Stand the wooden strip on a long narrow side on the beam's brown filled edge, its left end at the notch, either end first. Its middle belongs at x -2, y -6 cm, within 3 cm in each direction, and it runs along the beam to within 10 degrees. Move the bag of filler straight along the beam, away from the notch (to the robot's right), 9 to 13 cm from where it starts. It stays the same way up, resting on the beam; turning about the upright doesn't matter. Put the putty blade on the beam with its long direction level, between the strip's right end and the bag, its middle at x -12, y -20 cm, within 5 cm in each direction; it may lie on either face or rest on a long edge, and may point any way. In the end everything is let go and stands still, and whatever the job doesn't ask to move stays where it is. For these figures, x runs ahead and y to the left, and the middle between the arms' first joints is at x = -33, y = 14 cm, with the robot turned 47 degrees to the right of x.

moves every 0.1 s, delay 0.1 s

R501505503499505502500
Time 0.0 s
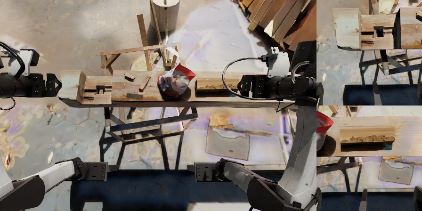C571 R584627307500588547600500501098 L412629307499589546600501500098

R503510507499509503500
R505517511497516506500
R507522515496520507500
R507524518496524508500
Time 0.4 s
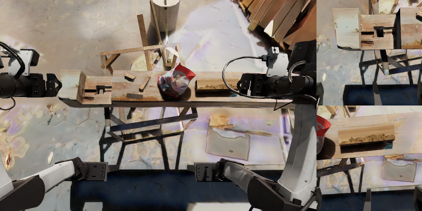C571 R585631310501590545599504490098 L412629307499589546600501500098

R507525519496526509500
R508525519497527509500
R509524519497528509500
R508525519497528509500
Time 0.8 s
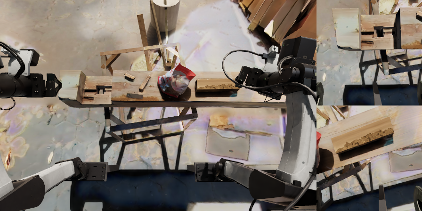C571 R587640315503592539593512466098 L412629307499589546600501500098

R508525519497528509500
R508526519497528509500
R508526518497528509500
R508526518496529509500
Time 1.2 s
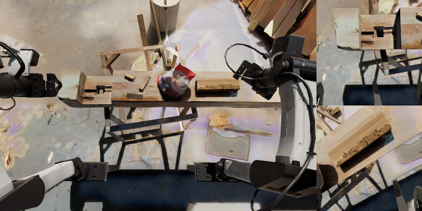C571 R589647321504594535580518442098 L412629307499589546600501500098

R508526517496529509500
R509527517496529508500
R509527517496529508500
R508528518496529508500
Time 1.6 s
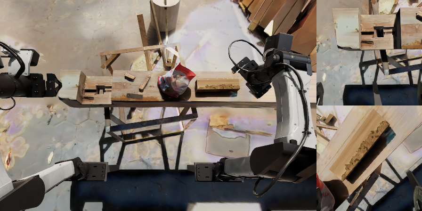C571 R591656327503596529560521423098 L412629307499589546600501500098

R508529518496529508500
R508530519496529508500
R508529520497528508500
R506527519497526507500
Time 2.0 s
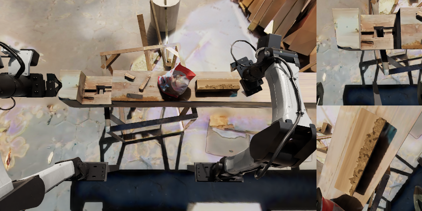C571 R592667332502598522536520409098 L412629307499589546600501500098

R505523517498522506500
R503518515499518505500
R502514512500515505500
R501508509500511503500
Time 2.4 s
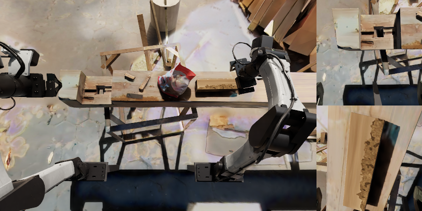C571 R593675336501598519518519403098 L412629307499589546600501500098

R501507507500509503500
R501507506499507503500
R501509506499507503500
R501509505498506503500
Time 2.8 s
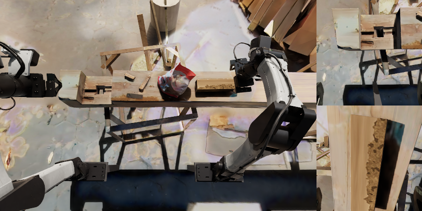C571 R593678338500598520511519403098 L412629307499589546600501500098

R501509504498506502500
R501508504498506502500
R501507504498506502500
R501504503499504502500
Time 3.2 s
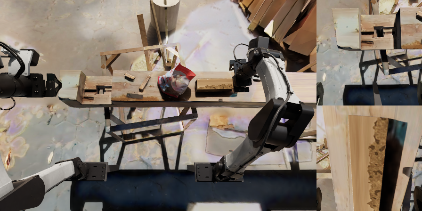C571 R593680339499598519506519402098 L412629307499589546600501500098

R500502502499503501500
hold
hold
hold
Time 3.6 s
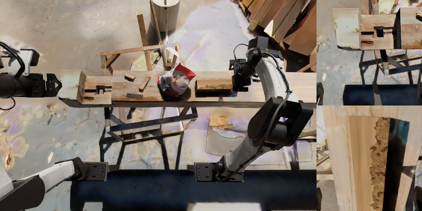C571 R593681340499598519504519402098 L412629307499589546600501500098

hold
R501514500495501501500
R502527502492500500500
R502538502489500500500
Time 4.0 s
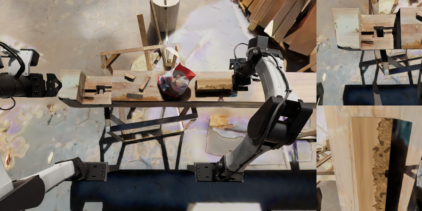C571 R593683341499598518503518402098 L412629307499589546600501500098

R502539501489500500500
R503531502491501499500
R504518501494501498500
R504513501495500498500
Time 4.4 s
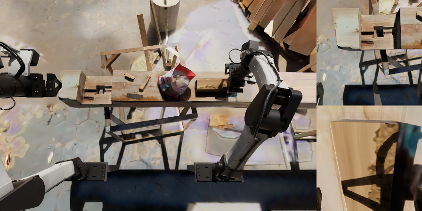C571 R594695343497600508502508400098 L412629307499589546600501500098

R503512499495500498500
R502513498494500498500
R501514495494500498500
R501510495495500498500
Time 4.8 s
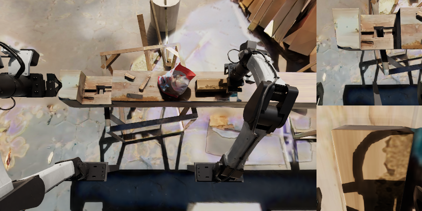C571 R595699344498600505502505400098 L412629307499589546600501500098

R501508495495499498500
R500508496495499498500
R500510496495499498500
R500511495494499499500
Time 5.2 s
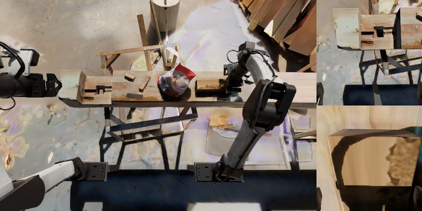C571 R595701345498600504502504400098 L412629307499589546600501500098

R500509494495499499500
R500506495496499499500
R499503494496499498500
R499502494496499498500
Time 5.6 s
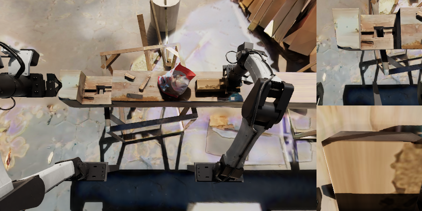C571 R595703345498600502502502400098 L412629307499589546600501500098

R500502494496499498500
R500502493496500499460
R500503493496500499460
R499503493496499499460
R500503495497499499460
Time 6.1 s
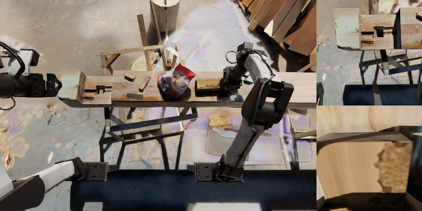C571 R595703344498600501502501400057 L412629307499589546600501500098

R500503495497499499460
R500503496497499499460
R500503496497499499460
R500503496
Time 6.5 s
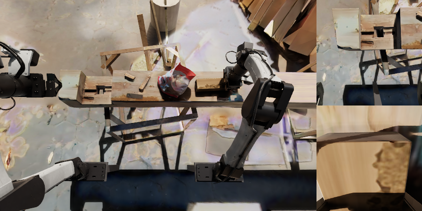C571 R595703344498600501502501400057 L412629307499589546600501500098

R499503496
R500503495
R500503496
R500503495
R500503496
R500503495
R500503496
R500503496
R500503495
R500503495
R500503496
R500503495
R500503496
R500503496
R500503496
R500503495
R500503495
R500503496
R500503496
R500503496
R500503496
R500503496
R500503496
R500503496
R501491487 L507503501499505500500
R502479478 L514506503498509500500
R501470467501499499490 L519509504498513499500
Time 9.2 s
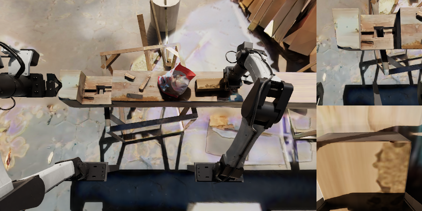C571 R595703344499600500502500400057 L412629307500589545600501498098

R499460459503499500490 L523512505497515499500
R498451462508498500490 L523513506496516498500
R500455482511499500490 L518509505498512499500
R498459483516498501490 L518509505498513498494
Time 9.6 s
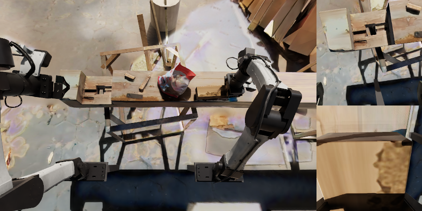C571 R594695330500600498503498400057 L418632309506591542599500485098

R494465479518497502490 L521510504498514498494
R489466469520496503490 L525511506497517498500
R491467484519496503490 L521510505497514498500
R488466491523496503490 L521511505497514498500
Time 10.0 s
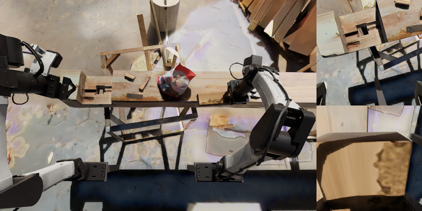C571 R592688318501600507505507400057 L424635310512592538596499472093

R483469490525495504490 L523511504498516498500
R480471483525495504490 L526511504497517498500
R472468487527495505490 L528513505497519497495
R466468496530495505490 L529514506496520497495
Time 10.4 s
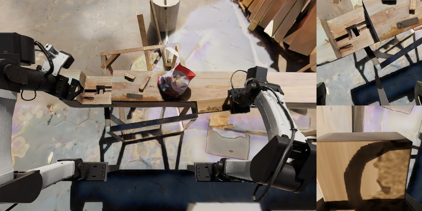C571 R588683309499598522508522403057 L430638312517592534591498459090

R465473502528495505490 L527512505497518497500
R459476506528496506490 L528512504497518497500
R456477511528497507490 L527510504497518497500
R455478512528498507490 L528510504497518497500
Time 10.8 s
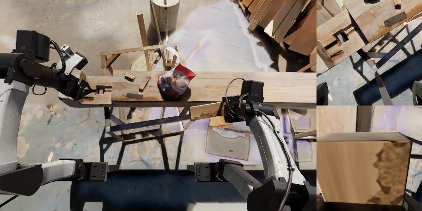C571 R576680304495592539515539409057 L437642313524593527583495444088

R454477516528500507490 L527510504497518497495
R455476519529502508490 L527508504498518497495
R455475521529503508490 L527505504498518497500
R468475522525504508490 L522501504499514497500
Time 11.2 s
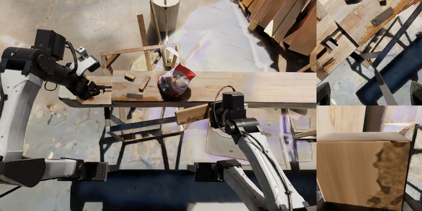C571 R560680302490585552519553418057 L444646315528594518572492431084

R469473524525505509490 L522501503499514497500
R465473526526505509490 L522503502498515497500
R456474524528503510490 L525504502497517496500
R464473523525503511490 L521504501497514496500
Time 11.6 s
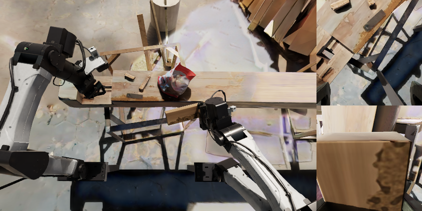C571 R549681303488577562521563425057 L450648317531594514562491422084

R466471526525505512490 L521504499497514497495
R462469527526505512490 L523503498497515497495
R453470526528503513490 L526504500497517497500
R462470522525503513490 L521504499496514496500
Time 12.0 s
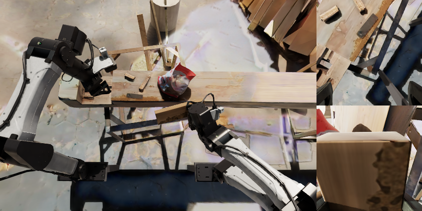C571 R538682305486569571522572434057 L455651319533594509551490415079

R463467523525504515490 L520505498495513497500
R460463524526504516490 L520504497495514497500
R451465523527503516490 L524504497495515497500
R460465520524503516490 L520504495495513497500
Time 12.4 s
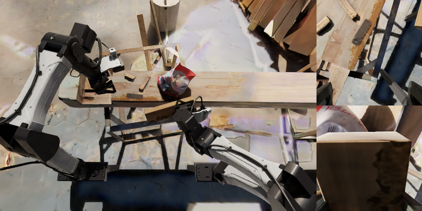C571 R526683307484559579523580445057 L461653321534594502540488409079

R461461523524503518490 L517504494495511497500
R458456525525503519490 L515503494495511497500
R450457526526502519490 L517502495495511497500
R455455523523501519490 L515502495495509497500
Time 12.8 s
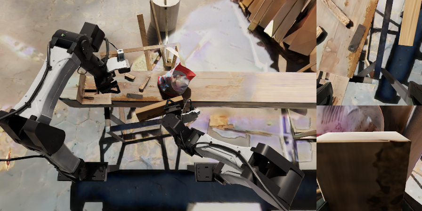C571 R516686310483550585523586454057 L464655322534594498531486406079

R456451527523501520490 L511501493495506497500
R459450530522502520490 L506499492496504497500
R459453530521501518490 L505497492496503497500
R463456525519500517490 L505497493496502497500
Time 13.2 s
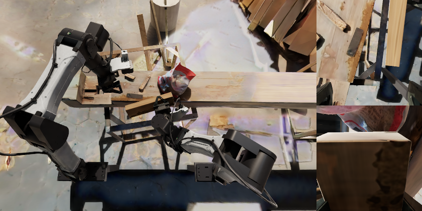C571 R505685316481539590519591464057 L466656322534594495527485405079

R473456518517500516490 L505497493496502497500
R477456517515500515490 L505497493496502498500
R479458516514500515490 L505497493496502498500
R479460516513500514490 L504497493496502498500
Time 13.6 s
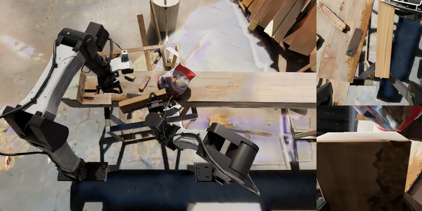C571 R499683319479533592517594470057 L466655322535594495527485405079

R481462515512499514490 L504499493496502498500
R483462513512499513490 L504499493496502498500
R484462513511499513490 L505499494496501498500
R484462513511499514490 L505499494496501498500
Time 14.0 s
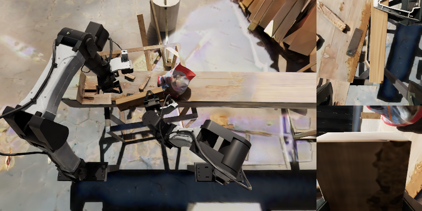C571 R496684321479531593517595473057 L466655322534594495527485405079

R484462513511499514490 L505499494496501498500
R486463512511500514490 L505499494496501498500
R489463510510500513490 L505499494496501498500
R491463508510500513490 L504499494497501498500
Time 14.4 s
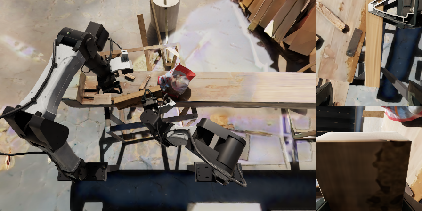C571 R494684323478529593517595474057 L466655321535594494527484405079

R492462508509500513490 L503499495497501498500
R492462508509500513490 L501499497
R492463507509500513490 L501499498
R492463507509500513490
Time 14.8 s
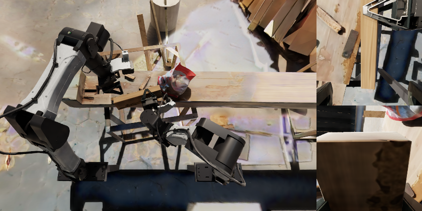C571 R494683323478529593516595474057 L467655320536593492526482405079

R493463507509500513490
R492463507509499513490
R492463507509499513490
R492463507509499513490
R492463507509499513490
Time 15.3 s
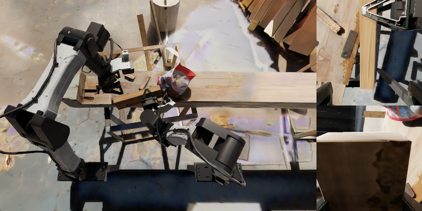C571 R494683323479529593516595475057 L467655320536593492526481405079

R492463507509499513490
R492465506508499512490
R493468505507499511490
R494473503506499510490
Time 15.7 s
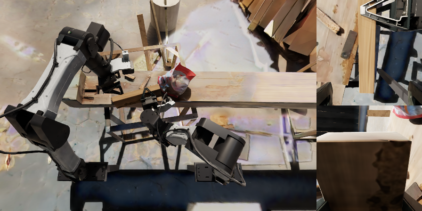C571 R493680323477525594513597477057 L467655320537593491525481405079

R495476502505499509490
R495478502505499508490
R496479502505499507490
R496479502505499507490
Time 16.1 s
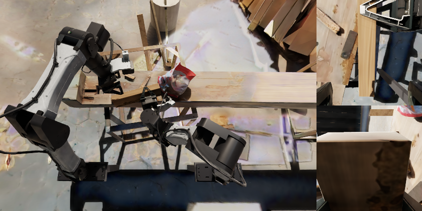C571 R493679324477524594512597478057 L467655320537593491525481405079

R496480502504499507490
R496481502504499507490
R496481502504499507490
R496481502504499507490
R496481502504499507490
R496481502504499507490
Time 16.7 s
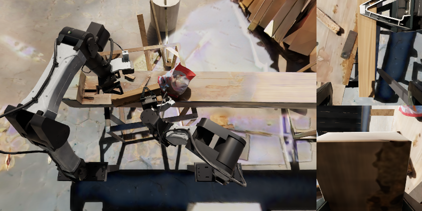C571 R493679324477523594511597479057 L467655320537593491525481405079

R496482501504499507490
R497486501503499505490
R498492501502500503490
R499497501
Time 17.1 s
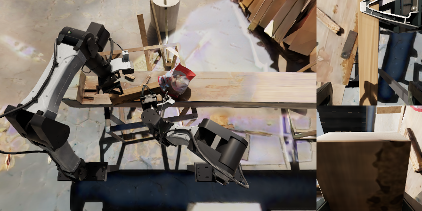C571 R492675324475519595506598482057 L467655320537593491525481405079

hold
hold
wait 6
L506513499
L511523498
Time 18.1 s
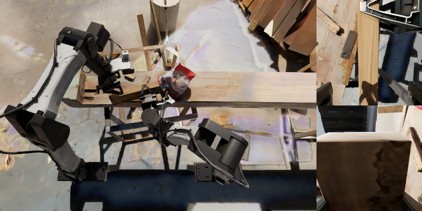C571 R492674324475519595506598482057 L467655320537593492525481405079

L512525497
L513521498
L512516501504499499500
L510515501504498499500
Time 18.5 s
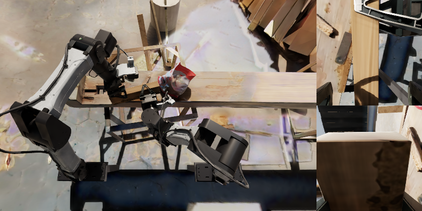C571 R492674324475519595506598482057 L471664319536593489524479405079

L509512500503498499500
L508506501504498499500
L506503500504498499500
L505504499503499500500
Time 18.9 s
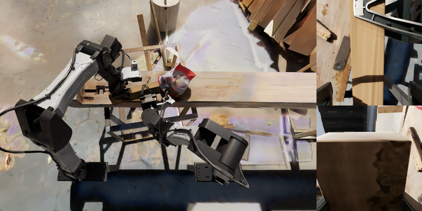C571 R492674324475519595506598482057 L474669319536593489524480405079

L504504498
L504503498503499500500
L503504497
L502502498
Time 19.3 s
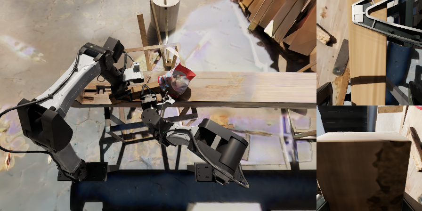C571 R492674324475519595506598482057 L475671319536593489524480405079

hold
L499498499
L499498498
L499498497
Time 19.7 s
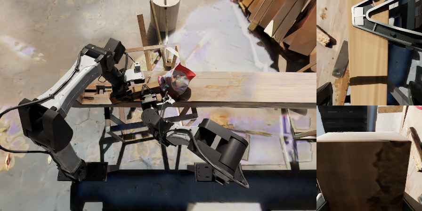C571 R492674324475519595506598482057 L476671319536593490524480405079

L498497497
L498497497
L498498497
L498498497
L498498497
L498497497
L498498497
L499496497
L499495498
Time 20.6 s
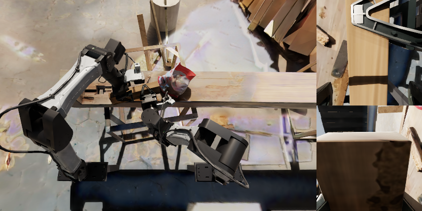C571 R492674324475518595506598482057 L476672319536593490525480405079

L499495498
L499495498
L498495498
L498495498
L499495498
L499495498
L499495498
L498495498
L498495498
L498494498
L498494499
L498494499
L498494499
L499497498
L499501497
L499504497
L499505497
L500501499503499500460
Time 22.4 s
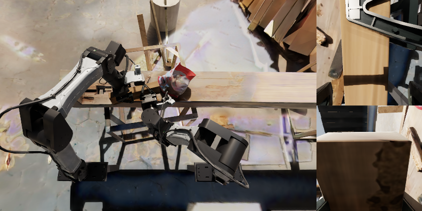C571 R492674324475518595506598482057 L475675318536593489525479405079

L500497500503499500460
L500494500504499500460
L499494500503500500461
L500494497502500499470
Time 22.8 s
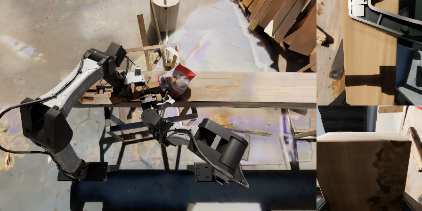C571 R491674324475518595506598482057 L475676318536593490525480405031

L500494497502500499470
L500494497502500499470
L500494497
L500494497
R500500499499500500529 L500494497
R500501499499500500529 L500494498
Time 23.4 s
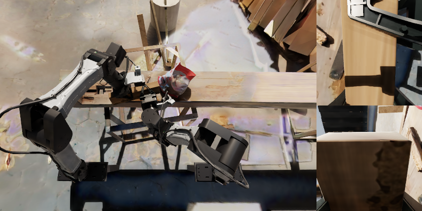C571 R491674324475518595506598483060 L475676318536593491525481405031

R500501499499500500524 L500494498
R502506498 L501494500
R503509497497500497500 L500495500
R503510497497500497500 L500495500
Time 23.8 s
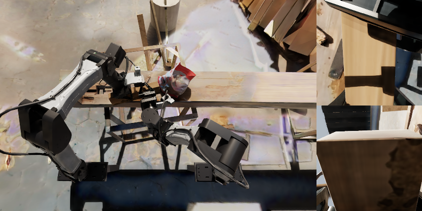C571 R491672325475516595503599485084 L475675318536593491525481405031

R504510497497500497500 L500495500
R503510497497500497500 L500495500
R507508484497500496500 L500495500
R510506470497500496500 L500496500
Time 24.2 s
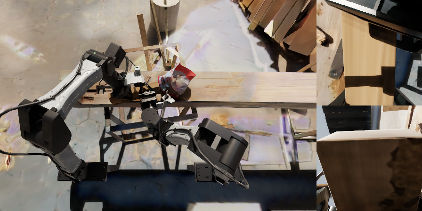C571 R491671325475515596502599485084 L475675318536593491525481405031

R520500463494497494500 L500497500
R526494460492494491500
R527497470491495490500
R529501484487491485500
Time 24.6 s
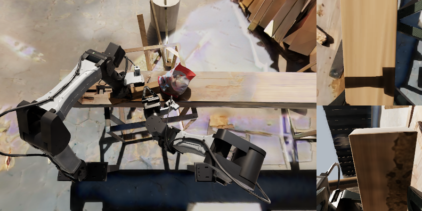C571 R496661315472514595500599485084 L475674317536593492525482405031

R531510495482486479500
R535514501478482475500 L488501504501500500490
R535514501477479473500 L475503507502501500490
R525518499476476474500 L463504509503503501490
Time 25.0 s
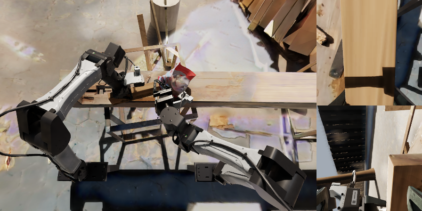C571 R508652319466525591510597477084 L474675318536593492524482405031

R520522498475475474500 L455505511504503501490
R514529492477478478500 L463504509504505501490
R514530493477478479494 L464505507504506501490
R516528496477478480494 L462505508504507501490
